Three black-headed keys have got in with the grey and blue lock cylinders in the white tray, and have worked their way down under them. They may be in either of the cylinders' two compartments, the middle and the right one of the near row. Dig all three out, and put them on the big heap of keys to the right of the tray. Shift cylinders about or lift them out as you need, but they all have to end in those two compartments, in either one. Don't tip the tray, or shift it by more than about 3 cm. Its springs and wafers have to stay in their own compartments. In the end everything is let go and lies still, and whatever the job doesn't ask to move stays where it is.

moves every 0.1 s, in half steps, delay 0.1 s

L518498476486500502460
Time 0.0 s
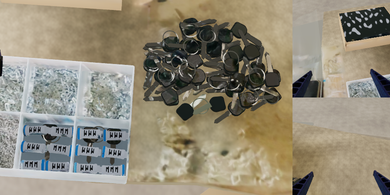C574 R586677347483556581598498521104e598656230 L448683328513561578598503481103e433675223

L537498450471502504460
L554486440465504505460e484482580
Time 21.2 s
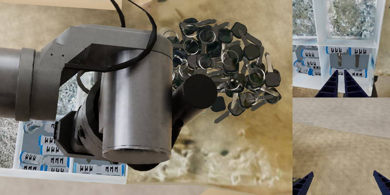C574 R586677347483556581598498521104e598656230 L493706287482598501598518495012e443622284

L496522500
L496516500e503494501
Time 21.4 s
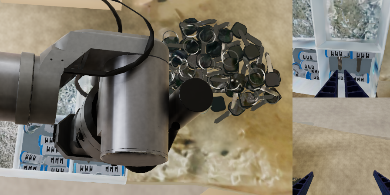C574 R586677347483556581598498521104e598656230 L493709286482598501598518495012e443623284

L498512501498500496500e492492501
L498510505500500491500
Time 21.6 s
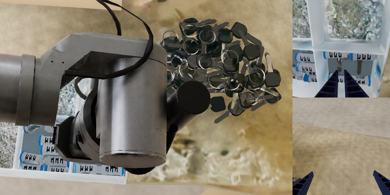C574 R586677347483556581598498521104e598656230 L493710286483599501598517495012e442623284

L497506503499500494500
hold
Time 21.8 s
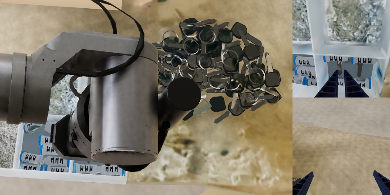C574 R586677347483556581598498521104e598656230 L493710287486599501599514495012e441623284

hold
hold
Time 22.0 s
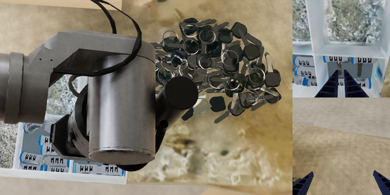C574 R586677347483556581598498521104e598656230 L493710287486599501599514494012e441623284

L497502499500498500488
L497502499500498500488
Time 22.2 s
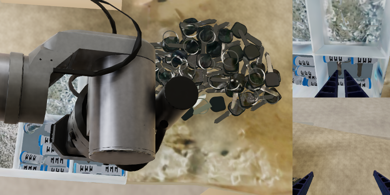C574 R586677347483556581598498521104e598656230 L493711287486599501599514495006e441623284

L497500499500500500495
L497500499500500500495
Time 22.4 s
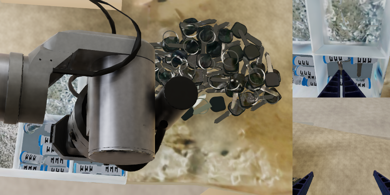C574 R586677347483556581598498521104e598656230 L493711287486599501599514495006e441623284

L498500501500500500495
hold
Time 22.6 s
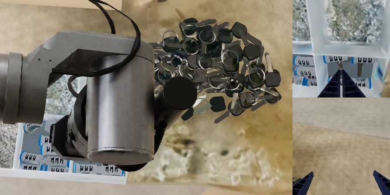C574 R586677347483556581598498521104e598656230 L493711287486599501599514495006e441623284

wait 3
L500490500480498500495
L499482498461498500495
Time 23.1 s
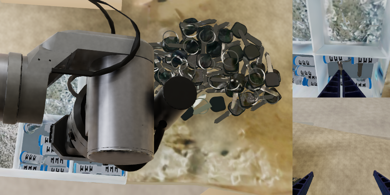C574 R586677347483556581598498521104e598656230 L492710286486599498599514494006e441623284

L505476506453494497495
L506476508450492496495
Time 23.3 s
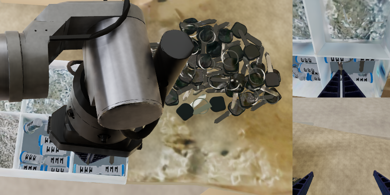C574 R586677347483556581598498521104e598656230 L492708286486597481599513491006e443624284

L505478511452490496495
L505478506453490493495
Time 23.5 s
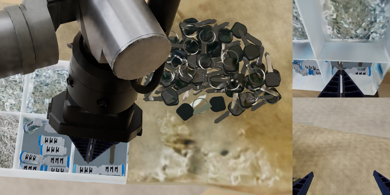C574 R586677347483556581598498521104e598656230 L492706286488590459599509491006e450626283

L506482499468492493495
L506488493483492492495
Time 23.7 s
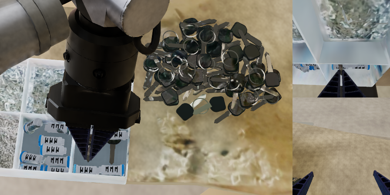C574 R586677347483556581598498521104e598656230 L492704285491584447600505493006e455627282

L505488487492496493495e483486506
L503490483498496495495e469480510
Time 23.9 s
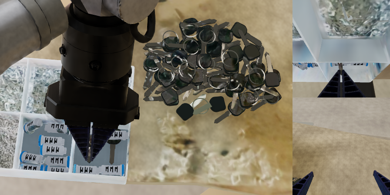C574 R586677347483556581598498521104e598656230 L493703284495583444600503494006e455627282

L499474494508500499495
L505458496513502499495
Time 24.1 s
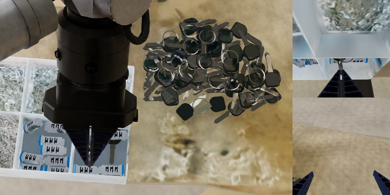C574 R586677347483556581598498521104e598656230 L492701282496583445600502496006e450624283

L509444500529504496495
L510440502543504494495
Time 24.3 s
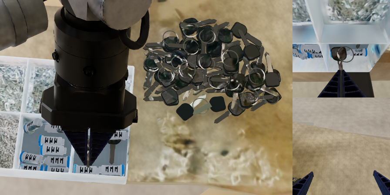C574 R586677347483556581598498521104e598656230 L493697283496588453600502497006e444619284

L506458499529506496495
L506482495507506497495
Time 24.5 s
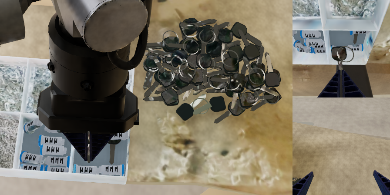C574 R586677347483556581598498521104e598656230 L493692283497593464600501495006e439615285

L503498501
hold
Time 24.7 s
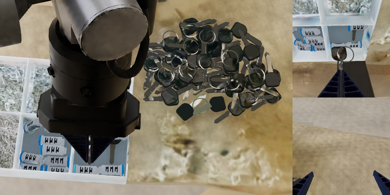C574 R586677347483556581598498521104e598656230 L493692283497593464600501495006e438614285

hold
hold
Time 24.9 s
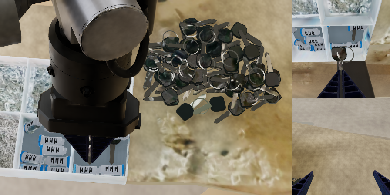C574 R586677347483556581598498521104e598656230 L493692283497593464600501495006e438614285

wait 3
L521498521511500495495
L537500543520498491495
L557498566531498486495
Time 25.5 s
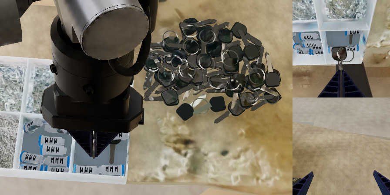C574 R586677347483556581598498521104e598656230 L497692287501596471600498496006e439613285

L569498583538498483495
L575498587542498481495
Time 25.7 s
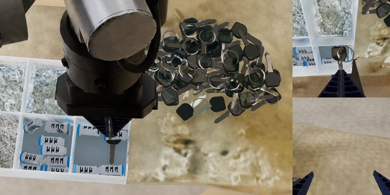C574 R586677347483556581598498521104e598656230 L504692297507599485600492496006e441612285

L574500585540498482495
L563512570533500485495
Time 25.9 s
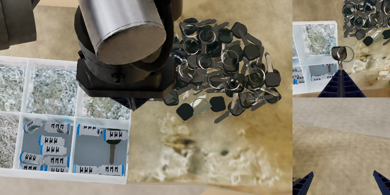C574 R586677347483556581598498521104e598656230 L512692306515599500599485495006e443611286

L549522559527498488495e517526499
L533540544515498493495e523538496
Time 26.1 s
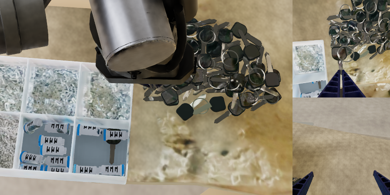C574 R586677347483556581598498521104e598656230 L517694313519598511598482493006e445613285

L528552529
L521556528499498498495
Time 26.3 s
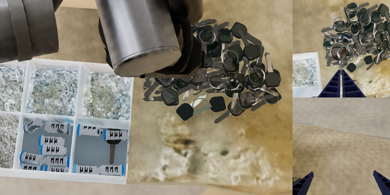C574 R586677347483556581598498521104e598656230 L521699316521597512598480493006e448617285

L515556524501498497495
L504536514500498500514
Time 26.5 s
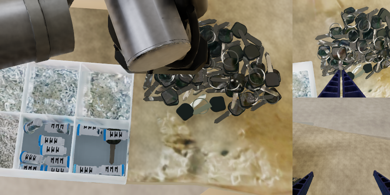C574 R586677347483556581598498521104e598656230 L523704319522597513597479493006e451620284

L498514501500500500507
hold
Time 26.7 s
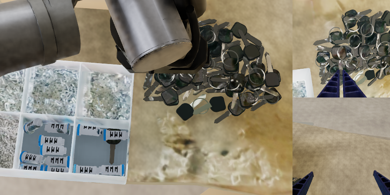C574 R586677347483556581598498521104e598656230 L523705319522597513597479494014e452621284

L499502498
L497504499
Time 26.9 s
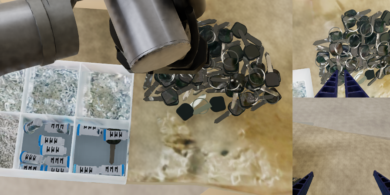C574 R586677347483556581598498521104e598656230 L523705319522597513597478493013e451621284

L497504499
hold
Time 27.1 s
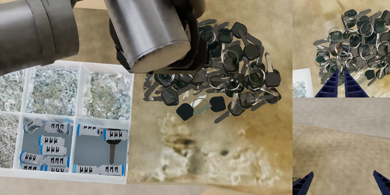C574 R586677347483556581598498521104e598656230 L523706319522597513597479493013e451621284

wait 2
L491474489499500503500
L482448480
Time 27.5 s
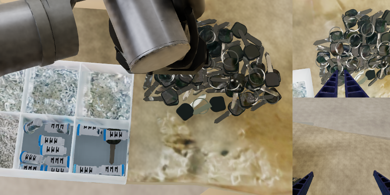C574 R586677347483556581598498521104e598656230 L521705318521597512598480494013e450620284

L473430460500504504500
L463428442499504507500
